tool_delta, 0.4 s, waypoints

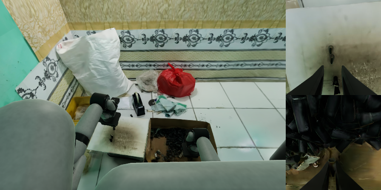R 247 803 317, 0 100 6, 100 0 -5, 9. L -169 642 421, 3 98 22, 97 2 -22, 26. Base. Camera 818, -1 71 70, 100 1 0

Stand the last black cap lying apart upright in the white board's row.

R499502502499500499508 L500500500500500500501 B500500500
